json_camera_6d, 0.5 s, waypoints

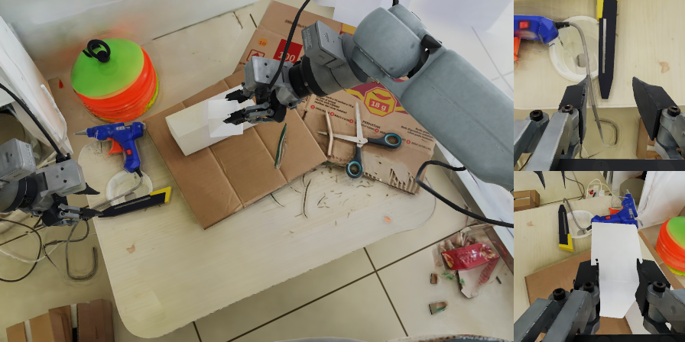R -60 -92 914, -81 28 51, -11 -94 33, 23. L -271 54 947, 43 17 89, 31 89 -32, 36. Camera 982, 0 -34 -94
{"right": {"position": [-0.060, -0.092, 0.914], "rotation": [-0.571, -0.216, -0.792, -0.109, -0.936, 0.334], "gripper": 0.023}, "left": {"position": [-0.271, 0.054, 0.947], "rotation": [0.846, -0.414, -0.336, 0.310, 0.894, -0.322], "gripper": 0.036}}

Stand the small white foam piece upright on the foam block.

{"right": {"position": [-0.079, -0.114, 0.936], "rotation": [-0.567, -0.175, -0.805, -0.179, -0.927, 0.328], "gripper": 0.000}, "left": {"position": [-0.270, 0.054, 0.947], "rotation": [0.846, -0.414, -0.335, 0.310, 0.895, -0.322], "gripper": 0.038}}
